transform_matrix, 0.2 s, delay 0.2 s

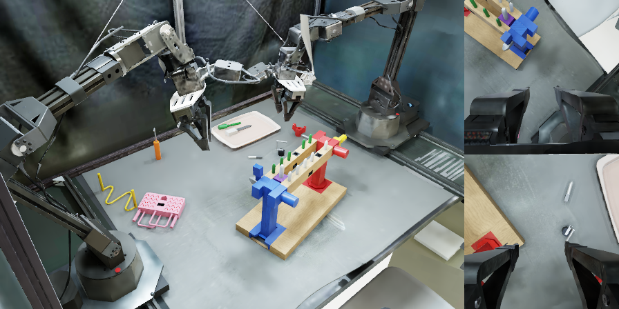R 88 -112 183, 2 15 -99, 91 -41 -5, 46. L -36 232 305, -35 -18 -92, -73 67 15, 29. Camera -573 586 755, 63 -49 -60, -62 -79 0
right matrix: 0.410 0.912 0.017 0.088 0.901 -0.408 0.150 -0.112 0.144 -0.047 -0.988 0.183; gripper: 0.046
left matrix: -0.584 -0.731 -0.353 -0.036 -0.725 0.665 -0.178 0.232 0.365 0.152 -0.919 0.305; gripper: 0.029

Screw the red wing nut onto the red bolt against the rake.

right matrix: 0.471 0.882 0.031 0.104 0.871 -0.470 0.140 -0.123 0.138 -0.039 -0.990 0.177
left matrix: -0.561 -0.763 -0.320 -0.034 -0.753 0.631 -0.186 0.235 0.344 0.136 -0.929 0.304
